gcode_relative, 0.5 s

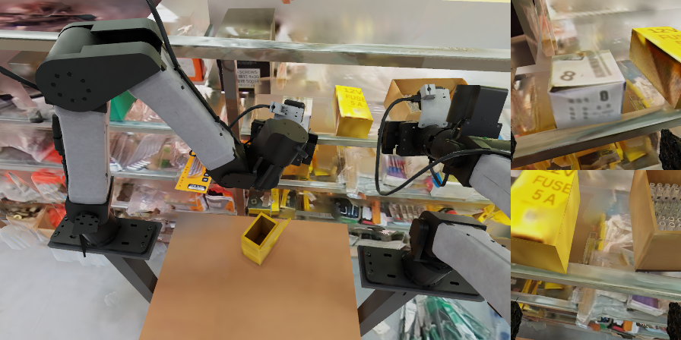R 265 -294 430, 83 15 -54, 17 -99 0, 93. L 261 -46 415, 95 -20 -22, -21 -98 -4, 93. Camera -245 -33 851, 65 8 -76, 13 -99 0

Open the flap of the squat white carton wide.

T1 G91 G1 X0.0 Y0.0 Z0.0 A0.0 B0.0 C0.0 S94.0
T2 G91 G1 X20.1 Y-1.0 Z-0.3 A-0.3 B0.1 C0.8 S93.6
